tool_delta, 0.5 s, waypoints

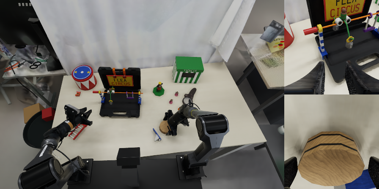R 160 918 345, -35 94 -5, 7 -3 -100, 97. L -313 768 384, 37 47 80, 91 0 -42, 28. Camera 950, 0 84 54, 100 0 0

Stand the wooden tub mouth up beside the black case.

R501497511502501497502 L500500500499500501501
